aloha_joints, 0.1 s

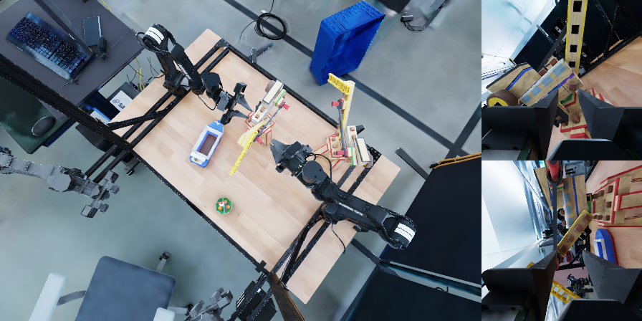R joints 4 58 21 34 9 99, 15 -105 252, 13 99 -6, -15 -4 -99, 40. L joints 14 90 20 72 8 41, 73 66 195, 10 -99 1, -74 -9 -66, 30. Camera -271 -193 1109, 18 16 -97, 65 -76 0
[0.248, 1.566, 0.344, 1.252, 0.135, 0.719, 0.38, 0.068, 1.019, 0.373, 0.595, 0.165, 1.723, 0.50]

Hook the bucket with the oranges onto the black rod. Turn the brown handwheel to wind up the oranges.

[0.331, 1.338, 0.328, 0.998, 0.201, 0.699, 0.39, 0.141, 0.946, 0.355, 0.503, 0.083, 1.420, 0.51]
